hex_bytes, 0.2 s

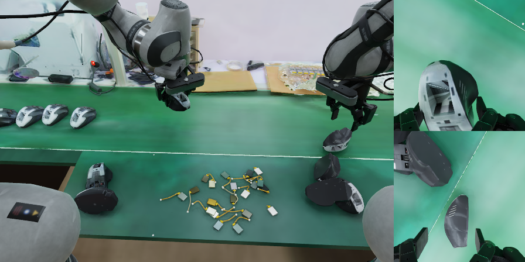R 468 523 596, 15 99 -6, -44 12 89, 70. L -74 536 729, -5 98 17, -90 3 -43, 72. Camera 647, 0 68 73, 100 0 0

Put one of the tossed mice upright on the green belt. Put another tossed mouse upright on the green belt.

80080080080080080036869866991088377FB43A45
